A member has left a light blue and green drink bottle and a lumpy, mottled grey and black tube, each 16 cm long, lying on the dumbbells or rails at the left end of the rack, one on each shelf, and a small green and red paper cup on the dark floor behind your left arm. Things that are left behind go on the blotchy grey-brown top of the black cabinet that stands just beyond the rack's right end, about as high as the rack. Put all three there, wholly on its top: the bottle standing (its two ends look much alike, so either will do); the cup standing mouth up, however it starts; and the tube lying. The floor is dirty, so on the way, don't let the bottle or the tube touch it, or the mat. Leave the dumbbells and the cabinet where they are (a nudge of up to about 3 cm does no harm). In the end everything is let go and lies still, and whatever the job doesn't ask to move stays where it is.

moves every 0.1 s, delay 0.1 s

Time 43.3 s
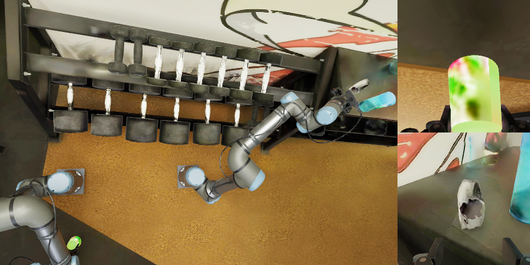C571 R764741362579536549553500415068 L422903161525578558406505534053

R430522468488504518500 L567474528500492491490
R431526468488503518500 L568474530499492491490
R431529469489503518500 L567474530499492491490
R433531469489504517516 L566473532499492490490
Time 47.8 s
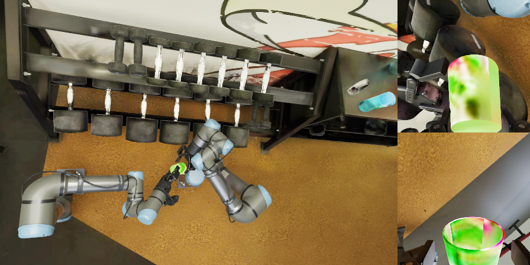C571 R560828265459558429547447429084 L554823267549549572452584476053

R496506493
R499502497
R500499500500500500460
R500499500500500500460
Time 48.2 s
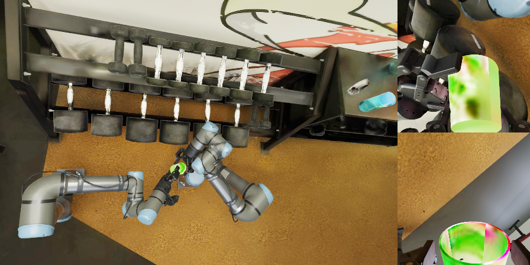C571 R559830262459558429547447429084 L554824267549549572452584476053

R500500500500500500460
R500500500500500500460
R500499500500500500460
R500499500500500500460
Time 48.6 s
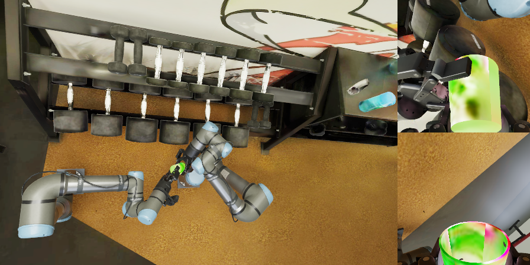C571 R559830262459558429547447429064 L554824267549549572452584476053

R500500500500500500460
hold
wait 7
L501500500500500500531
L501500500500500500531
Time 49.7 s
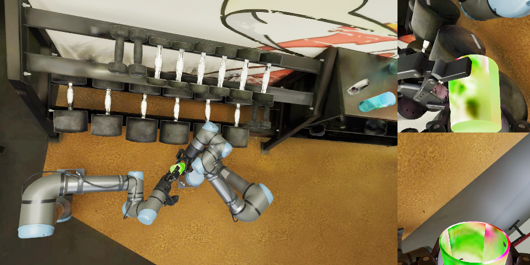C571 R559830262459558429547447429064 L554824267549549572452584476053

L501500500500500500531
L500499500500500500523
L500499500500500500511
hold
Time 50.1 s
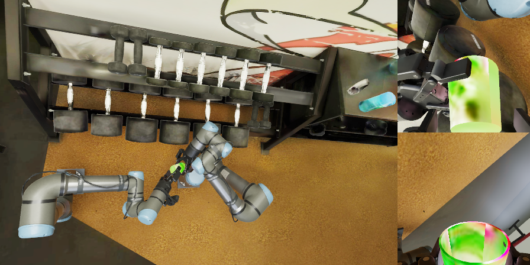C571 R559830262459558429547447429064 L554824267549549572451584476084

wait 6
L496496494
L492492489
L484484477
L479480471
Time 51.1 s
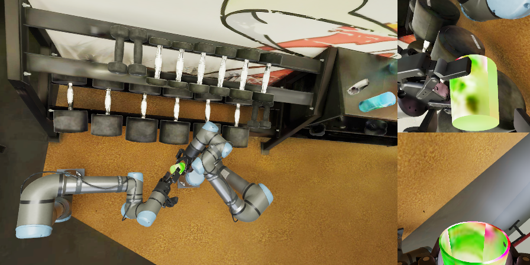C571 R559830262459558429547447429064 L552822264549549572451584476084

R507498505503500499490 L478478468
R515497510506500497490 L480480471
R529494520512499494490 L486485479
R539492525515499492490 L489490484
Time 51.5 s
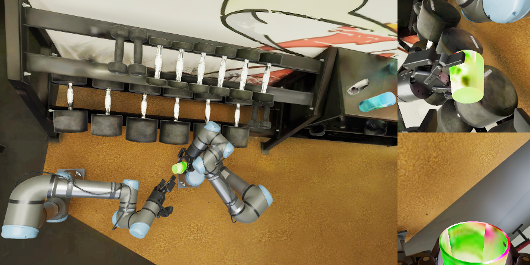C571 R563830265461563432546450427064 L545814254549549572451584476084

R552487533519498490490 L495496493
R559485536520498489490 L498498497
R564481538521497488490
R564480536520497488490
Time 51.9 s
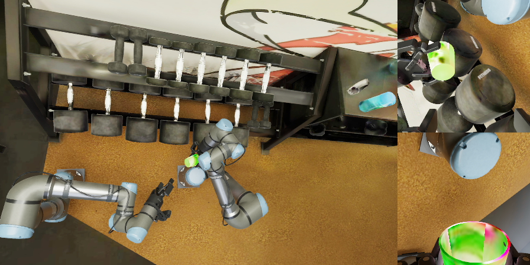C571 R582825276472581449542463417064 L543813251549549572452584476084

R564477535519497488490
R564476534518497488490
R564474533517497487490
R564473532516497487490
